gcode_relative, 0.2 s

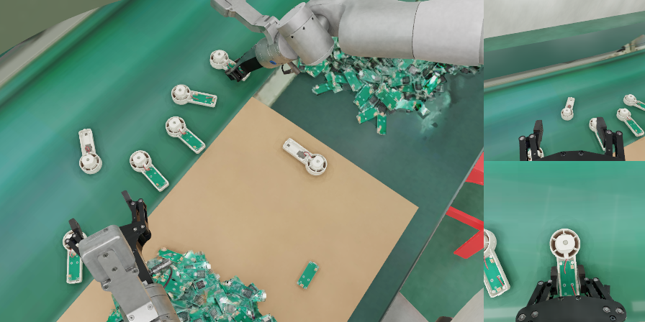R 635 -161 20, 55 13 -82, 21 -98 -1, 26. L 467 219 215, 96 -15 -24, -16 -99 -2, 71. Camera 219 182 804, 29 -25 -92, -65 -76 0

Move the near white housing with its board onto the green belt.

T1 G91 G1 X-0.5 Y0.1 Z-0.2 A0.0 B-0.1 C-0.2 S41.8
